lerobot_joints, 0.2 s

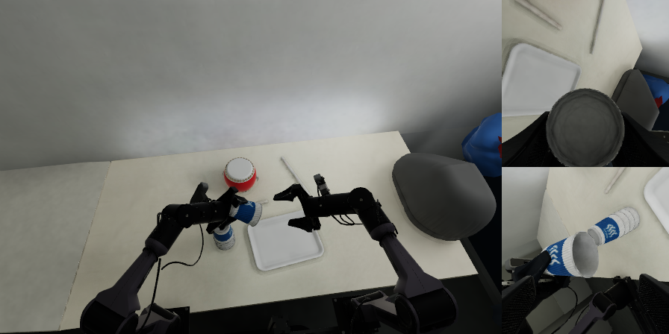R joints 3 74 -59 61 62 23, 254 -79 309, 22 81 -54, -43 -42 -80, 99. L joints -30 74 -65 -32 47 -50, 277 66 287, 37 -64 -68, 45 -51 73, 62. Camera -104 32 1067, 56 -2 -83, -5 -100 -2
{"right_j1.pos": 3.0, "right_j2.pos": 73.8, "right_j3.pos": -59.1, "right_j4.pos": 60.8, "right_j5.pos": 62.4, "right_j6.pos": 22.6, "right_grip.pos": 99, "left_j1.pos": -29.9, "left_j2.pos": 74.4, "left_j3.pos": -65.4, "left_j4.pos": -32.2, "left_j5.pos": 46.9, "left_j6.pos": -50.2, "left_grip.pos": 62}

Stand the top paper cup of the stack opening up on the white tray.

{"right_j1.pos": 2.0, "right_j2.pos": 73.0, "right_j3.pos": -54.6, "right_j4.pos": 73.6, "right_j5.pos": 59.3, "right_j6.pos": 29.5, "right_grip.pos": 100, "left_j1.pos": -28.8, "left_j2.pos": 72.2, "left_j3.pos": -59.0, "left_j4.pos": -53.1, "left_j5.pos": 38.2, "left_j6.pos": -51.4, "left_grip.pos": 52}
